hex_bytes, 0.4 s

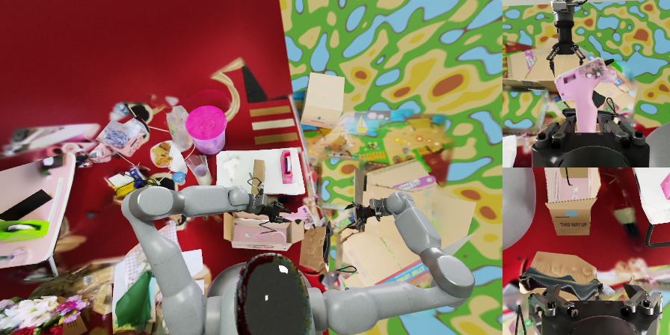R 474 1269 357, -47 88 3, 7 1 100, 95. L 169 1104 317, 78 63 -6, -8 1 -100, 33. Camera 1579, 0 89 46, 100 0 0

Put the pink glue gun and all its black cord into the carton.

8008008008008008000025A17F5BCC7FD9EA7F3FFF
